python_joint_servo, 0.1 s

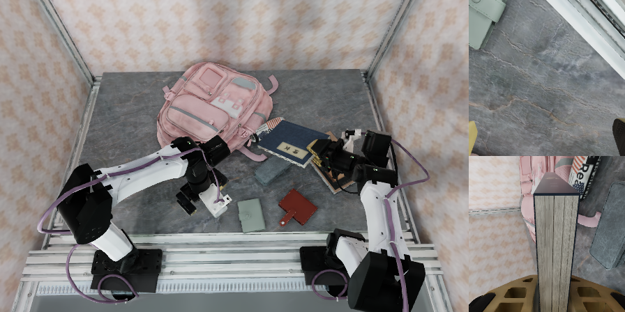R joints -15 54 37 -28 -53 49, 268 -232 198, 61 66 -43, -27 -34 -90, 14. L joints -46 92 67 -63 8 89, 162 71 99, -9 -10 -99, -67 74 -1, 96. Camera -176 -11 957, 49 0 -87, -2 -100 -1
right.servo_j([-0.263, 0.943, 0.639, -0.485, -0.923, 0.854])
right.gripper.move(0.014)
left.servo_j([-0.808, 1.606, 1.172, -1.104, 0.140, 1.556])
left.gripper.move(0.096)

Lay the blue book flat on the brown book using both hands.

right.servo_j([-0.431, 1.012, 0.636, -0.513, -1.021, 0.751])
right.gripper.move(0.000)
left.servo_j([-0.869, 1.705, 1.259, -1.072, 0.095, 1.607])
left.gripper.move(0.097)
